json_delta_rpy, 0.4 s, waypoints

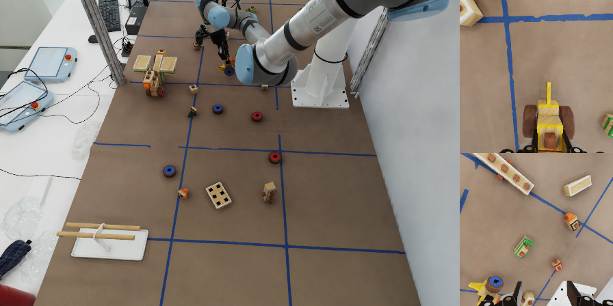R 425 -278 230, -41 18 -89, -84 -46 29, 65. L 446 -76 100, -32 2 -95, -2 -100 -1, 31. Camera 385 1124 1007, 2 -57 -82, -100 -4 0

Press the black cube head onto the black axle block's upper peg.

{"right": {"position": {"x": 0.0, "y": 0.1, "z": 0.1}, "rotation": {"roll": 0.0, "pitch": 0.1, "yaw": -0.1}}, "left": {"position": {"x": -1.0, "y": -1.8, "z": -9.1}, "rotation": {"roll": 0.1, "pitch": 0.7, "yaw": 0.7}, "grip": 0.00}}
